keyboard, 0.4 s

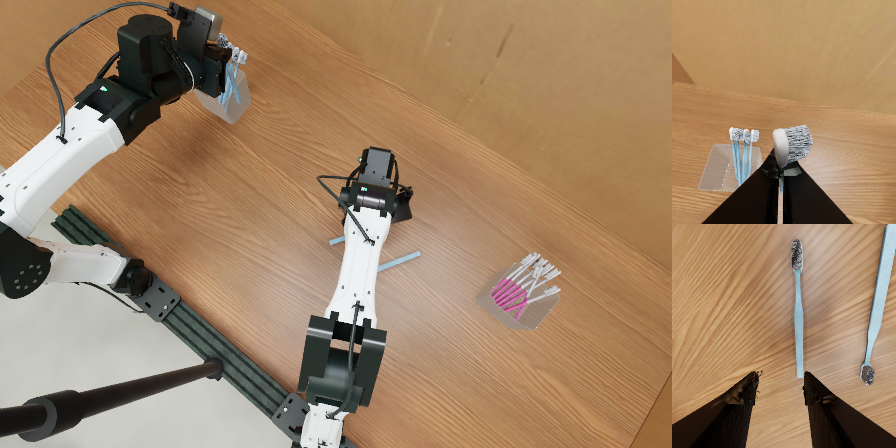R 56 851 236, -2 99 17, 25 17 -95, 35. L -194 658 494, 48 49 73, 85 -5 -52, 5. Camera 946, 1 97 26, 100 -1 0

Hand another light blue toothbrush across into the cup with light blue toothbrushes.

R> a7 f12 s6 k2 q1 l7 L> a27 r5 w37 k3 j3 x5
